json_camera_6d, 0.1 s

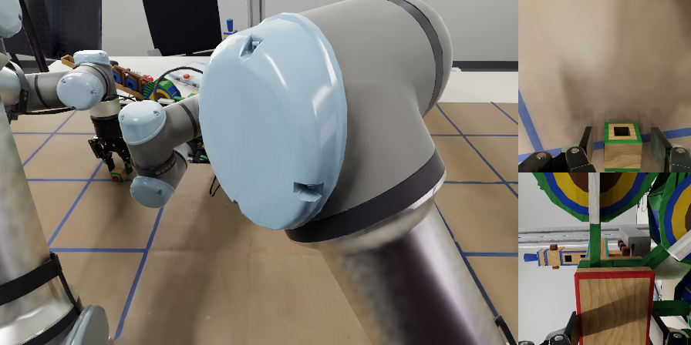R -153 -162 782, 17 -65 74, -1 75 66, 63. L -407 -9 857, -3 85 52, 98 13 -16, 54. Camera 587, -1 -75 -67
{"right": {"position": [-0.153, -0.162, 0.782], "rotation": [0.985, 0.119, -0.123, -0.008, 0.751, 0.660], "gripper": 0.063}, "left": {"position": [-0.407, -0.009, 0.857], "rotation": [0.200, -0.508, 0.838, 0.979, 0.128, -0.156], "gripper": 0.054}}

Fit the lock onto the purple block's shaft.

{"right": {"position": [-0.153, -0.162, 0.782], "rotation": [0.985, 0.119, -0.123, -0.008, 0.751, 0.660], "gripper": 0.024}, "left": {"position": [-0.407, -0.006, 0.858], "rotation": [0.200, -0.508, 0.838, 0.979, 0.128, -0.156], "gripper": 0.014}}
